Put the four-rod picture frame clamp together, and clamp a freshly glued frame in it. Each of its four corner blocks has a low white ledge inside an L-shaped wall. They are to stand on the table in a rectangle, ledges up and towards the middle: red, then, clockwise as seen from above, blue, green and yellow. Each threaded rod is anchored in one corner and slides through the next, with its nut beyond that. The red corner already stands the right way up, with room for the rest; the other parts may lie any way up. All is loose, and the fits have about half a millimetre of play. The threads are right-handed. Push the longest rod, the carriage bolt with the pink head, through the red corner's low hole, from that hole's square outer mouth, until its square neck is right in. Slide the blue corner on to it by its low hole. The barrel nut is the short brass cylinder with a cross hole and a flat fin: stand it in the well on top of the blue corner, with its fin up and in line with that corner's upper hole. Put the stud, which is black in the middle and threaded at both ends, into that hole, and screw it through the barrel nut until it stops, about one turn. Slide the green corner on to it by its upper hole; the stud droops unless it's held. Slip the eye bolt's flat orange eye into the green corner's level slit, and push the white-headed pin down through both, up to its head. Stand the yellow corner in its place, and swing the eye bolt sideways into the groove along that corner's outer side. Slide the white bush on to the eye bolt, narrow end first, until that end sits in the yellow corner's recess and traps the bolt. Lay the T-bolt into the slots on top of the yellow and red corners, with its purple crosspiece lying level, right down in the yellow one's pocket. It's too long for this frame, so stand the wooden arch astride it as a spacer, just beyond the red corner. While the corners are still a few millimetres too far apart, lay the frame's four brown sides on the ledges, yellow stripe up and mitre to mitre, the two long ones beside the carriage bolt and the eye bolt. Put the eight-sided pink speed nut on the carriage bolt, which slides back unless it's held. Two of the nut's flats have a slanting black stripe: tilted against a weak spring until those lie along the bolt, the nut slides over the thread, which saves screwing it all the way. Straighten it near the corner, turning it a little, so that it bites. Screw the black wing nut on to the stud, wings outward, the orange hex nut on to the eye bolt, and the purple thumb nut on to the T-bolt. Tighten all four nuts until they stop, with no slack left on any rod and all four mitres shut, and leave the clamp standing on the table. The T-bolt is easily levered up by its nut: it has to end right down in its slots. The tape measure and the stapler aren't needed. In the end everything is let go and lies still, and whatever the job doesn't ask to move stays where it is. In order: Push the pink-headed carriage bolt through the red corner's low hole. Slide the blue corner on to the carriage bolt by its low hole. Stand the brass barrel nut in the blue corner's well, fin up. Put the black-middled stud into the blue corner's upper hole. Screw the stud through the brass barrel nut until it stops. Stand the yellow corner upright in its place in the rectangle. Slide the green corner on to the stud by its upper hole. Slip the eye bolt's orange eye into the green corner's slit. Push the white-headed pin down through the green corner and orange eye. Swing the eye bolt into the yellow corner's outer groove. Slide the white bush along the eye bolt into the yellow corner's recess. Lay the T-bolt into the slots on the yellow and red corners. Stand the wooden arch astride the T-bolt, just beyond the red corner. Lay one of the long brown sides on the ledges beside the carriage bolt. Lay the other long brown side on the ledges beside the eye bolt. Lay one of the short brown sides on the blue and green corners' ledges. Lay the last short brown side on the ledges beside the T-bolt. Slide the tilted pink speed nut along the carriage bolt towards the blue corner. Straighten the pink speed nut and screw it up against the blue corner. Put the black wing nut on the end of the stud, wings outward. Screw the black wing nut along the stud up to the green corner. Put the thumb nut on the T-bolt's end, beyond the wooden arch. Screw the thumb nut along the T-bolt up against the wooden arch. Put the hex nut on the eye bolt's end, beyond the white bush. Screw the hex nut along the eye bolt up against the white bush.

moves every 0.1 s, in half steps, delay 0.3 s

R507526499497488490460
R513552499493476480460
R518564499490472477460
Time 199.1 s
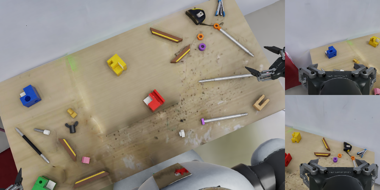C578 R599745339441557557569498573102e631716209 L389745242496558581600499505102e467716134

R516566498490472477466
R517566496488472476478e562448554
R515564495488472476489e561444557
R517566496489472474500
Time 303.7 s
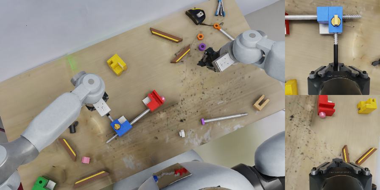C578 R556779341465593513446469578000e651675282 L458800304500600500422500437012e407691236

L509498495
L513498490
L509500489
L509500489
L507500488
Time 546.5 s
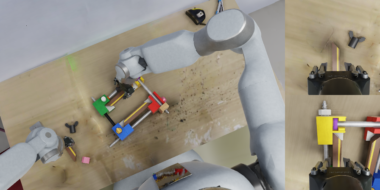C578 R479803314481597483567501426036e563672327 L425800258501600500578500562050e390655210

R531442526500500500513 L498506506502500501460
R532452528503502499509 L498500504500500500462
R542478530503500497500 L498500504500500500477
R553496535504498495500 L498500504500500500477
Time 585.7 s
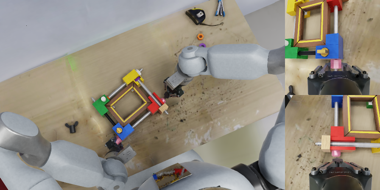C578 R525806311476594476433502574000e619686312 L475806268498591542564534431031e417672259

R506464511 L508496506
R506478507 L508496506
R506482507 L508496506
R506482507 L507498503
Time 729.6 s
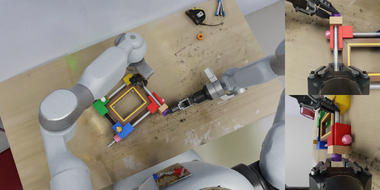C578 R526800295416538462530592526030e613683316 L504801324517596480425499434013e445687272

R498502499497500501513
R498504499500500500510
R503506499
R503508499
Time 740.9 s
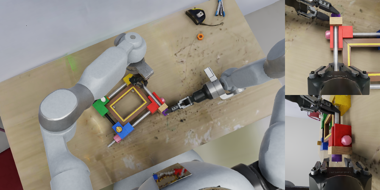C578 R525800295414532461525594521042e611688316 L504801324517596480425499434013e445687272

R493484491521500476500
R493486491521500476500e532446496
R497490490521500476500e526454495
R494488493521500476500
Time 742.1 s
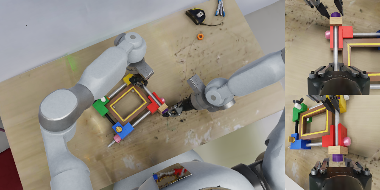C578 R525801295449586491568547557042e616664320 L504801324517596480425499434013e445687272

R492498494521498476500e435520521
R493500491521498476500
R490500492521498474500
R493502491520498473500
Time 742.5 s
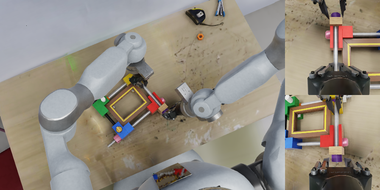C578 R526801296468594507575521563042e604665324 L504801324517596480425499434013e445687272

R490500492521498476500
R494502498521498474500
R493504495512498486500
R491504496
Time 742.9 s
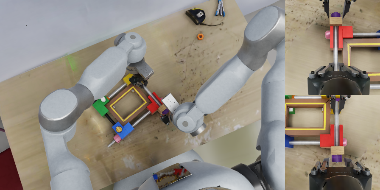C578 R526801296485597521577498564042e588669328 L504801324517596480425499434013e445687272

hold
hold
hold
R502500501509500489500
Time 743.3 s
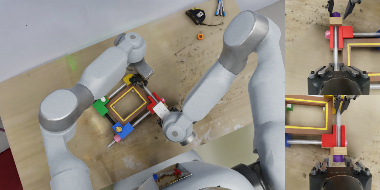C578 R525801296496595530575483564042e575674328 L504801324517596480425499434013e445687272

R503500503519500475500
R494500498517500481500
R494498498512500487500
R501500498506500492500
R496500498e482498497
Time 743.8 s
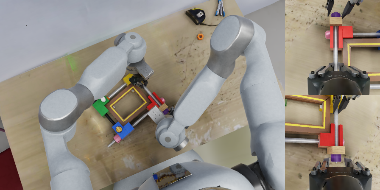C578 R527801297506592538573470562042e566677326 L504801324517596480425499434013e445687272

hold
hold
hold
hold
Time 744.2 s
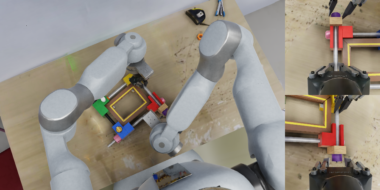C578 R527801296511590542571464560042e560679325 L504801324517596480425499434013e445687272

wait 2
R498502499503500497500
R497502501507500494500
R498504499508500490500
R498502499512500486500
R497502497509500489500e449512481
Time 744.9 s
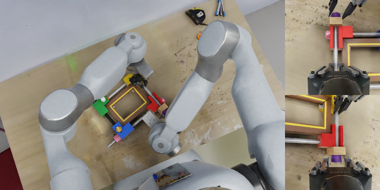C578 R526801297512589543571462560042e557679324 L504801324517596480425499434013e445687272

R498502495506500492500
R501498503504498495500
hold
R502502501500500500480
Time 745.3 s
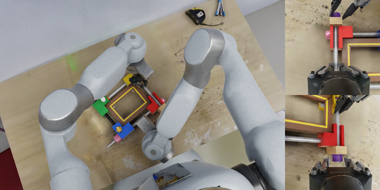C578 R527801296519585549567452557042e549682321 L504801324517596480425499434013e445687272

R500500500500500500480
R500500500500500500486
R500502500500500500493
R500502500500500500493
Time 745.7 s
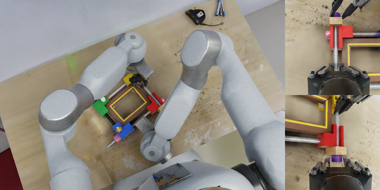C578 R527801297520584550566451556033e548682321 L504801324517596480425499434013e445687272

R500502500500500500493
R503498499495500507490
R503496497491500511490
R505496498483500519490
R504498500477500525504
R506498500475500529500
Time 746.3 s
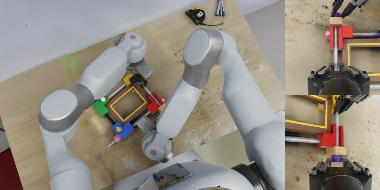C578 R527801297518586548568454557030e551681322 L504801324517596480425499434013e445687272

R506498502475500529490
R506498502476502527490
R507500505477502525504
R506500507479502526500
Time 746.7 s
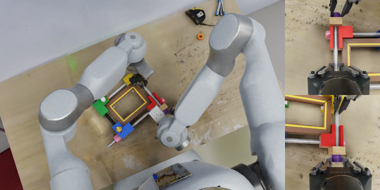C578 R526801297502593536573474563030e566674327 L504801324517596480425499434013e445687272

R505502509478502528490
R507504509478502528490
R506504511478502528504
R508506512479502526500
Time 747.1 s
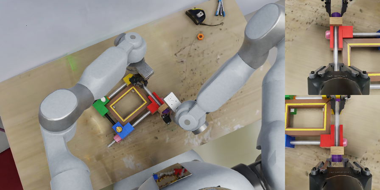C578 R526801296480597517576504565029e590666328 L504801324517596480425499434013e445687272

R507506514479502526490
R509508515479502526490
R509510515479502526490
R509510515479502526490
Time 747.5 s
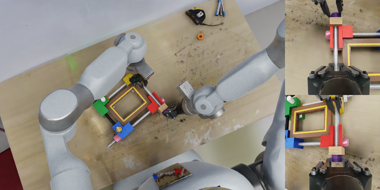C578 R526801296462593502573528562030e607662324 L504801324517596480425499434013e445687272

R511512515479502524504
R511514515479502524500
R511514515479502524490
R510514513479502524490
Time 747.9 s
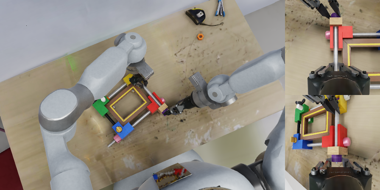C578 R525801296442579484562557554029e617664319 L504801324517596480425499434013e445687272

R509512510479502524504
R504506506484502517500
R498500499489502511490
R498500499496502505514
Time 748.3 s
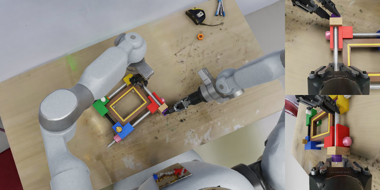C578 R525800296427561471548577542029e618671318 L504801324517596480425499434013e445687272

R500500500499500502513
R500500500500500500510
hold
hold
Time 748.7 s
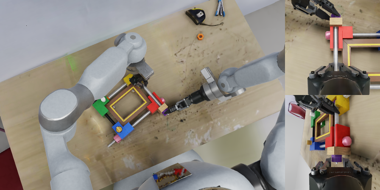C578 R525800296422554468543583536036e617675317 L504801324517596480425499434013e445687272

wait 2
R494494493504500495500
R489488489509500489500
R489484489516500483500
R493488491521500476500
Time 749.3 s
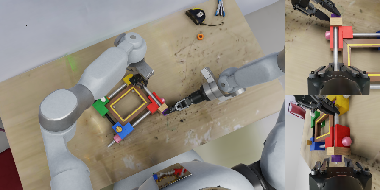C578 R525800296423555468544582537041e617674317 L504801324517596480425499434013e445687272

R494488489521498476500
R491488490522498477500
R494494493523498475500
R494494489521498476500
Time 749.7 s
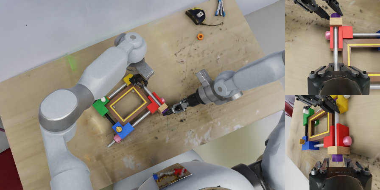C578 R525800295433571477556568546041e619668318 L504801324517596480425499434013e445687272

R493494491521498476500e475494514
R493496491521498474500e465500518
R490494494521498476500
R491496490521498476500
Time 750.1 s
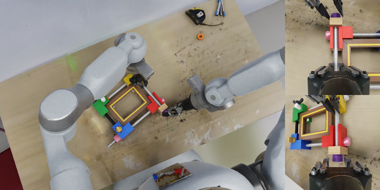C578 R525801295449586491568546557041e615663320 L504801324517596480425499434013e445687272

R493498495521498474500
R493500491521498474500
R492500494521498474500
R493502491519498475500
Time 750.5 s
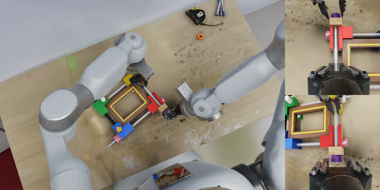C578 R526801296468594507575521562041e604665324 L504801324517596480425499434013e445687272

R495500496517498481500
R500500500512498486500
R499502502507498494500
R496502500
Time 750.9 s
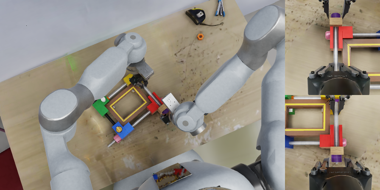C578 R526801296487597522577496564041e587669328 L504801324517596480425499434013e445687272

hold
hold
hold
R497502501505500493500
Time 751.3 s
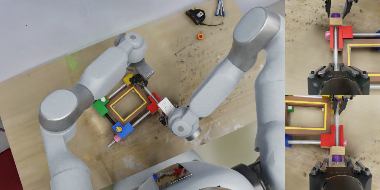C578 R526801296490596526576490565041e580671328 L504801324517596480425499434013e445687272

R496504500510500487500
R490504498517500481500
R494504500523500475500
R491502496524498473500
R493502497522498472500
R494500498517500479500
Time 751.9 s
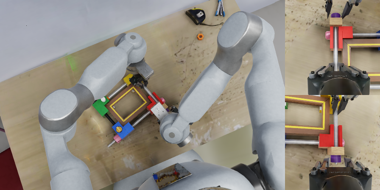C578 R527801297503593535574474562041e569675327 L504801324517596480425499434013e445687272

R497500497512500486500
R500500500507500494500
Re483496495
R502500501500500500492e490492498
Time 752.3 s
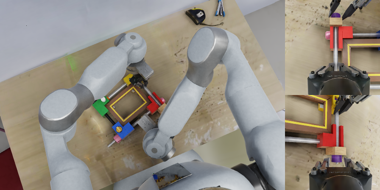C578 R527801297519585549567453557041e551682322 L504801324517596480425499434013e445687272

R497498503500500500492
R499498502500500500485
R497500501502500501487
R497500501502500501491
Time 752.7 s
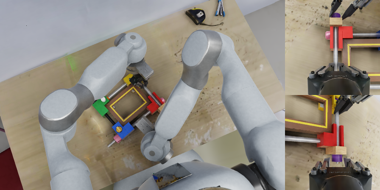C578 R527801297520584550566451556037e548683321 L504801324517596480425499434013e445687272

R497500501500500500493
R497500501500500500493
R497500501500500500493
R500498500495500507490
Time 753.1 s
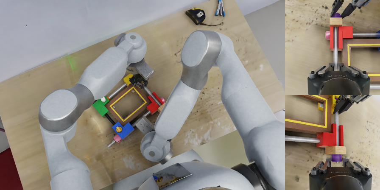C578 R527801297520584550566450556030e549682321 L504801324517596480425499434013e445687272

R502496501490500513490
R502496501483500521490
R504496502479500526490
R504496502475500529490
R503496503476500527490
R504498506478500528490
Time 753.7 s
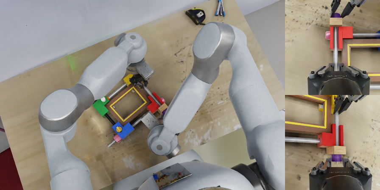C578 R527801297510590542571464560030e558678325 L504801324517596480425499434013e445687272

R504498506478500528490
R505498509476502527490
R504500510478502528490 L498500504
R504502512478502528490 L498500504
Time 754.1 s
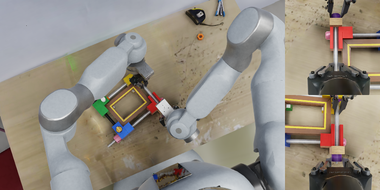C578 R526801296490596525575491565030e580670328 L504801324517596480425499434013e445687272

R505502513479502526490 L498500504
R507504516479502526490 L498500504
R507504516478502528490 L498500504
R508506516479502526490 L498500504
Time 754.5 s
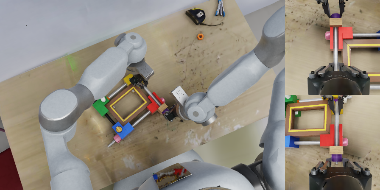C578 R526801296473596509575515565030e598664326 L504801324517596479425499434013e445687272

R508508516480504527490 L498500504
R508508516480504527490 L498500504
R510510517479502526490 L498500504
R510510517479502524490 L498500504
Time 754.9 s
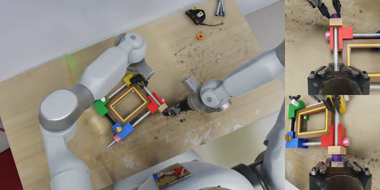C578 R525801296451587491568545559030e613663321 L504801323517596479425499434013e445687272

R510512517479504524490 L498500506
R509510515479504524490 L498500504
R510508513479502524490 L498500504
R503504508485502520490 L498500504
